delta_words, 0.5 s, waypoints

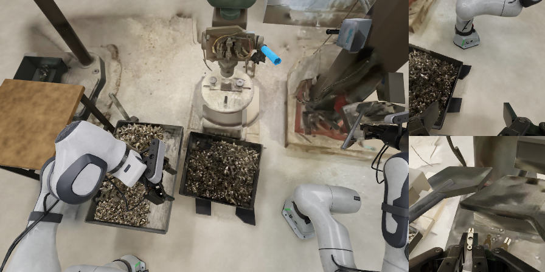R 608 818 399, -15 74 65, 98 1 21, 10. L -125 719 151, 56 80 -20, 1 -24 -97, 88. Camera 1319, -3 91 41, 100 4 0

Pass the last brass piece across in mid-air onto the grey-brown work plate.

R left 3 down 1 away 1 tipaway 0 close 7 L right 0
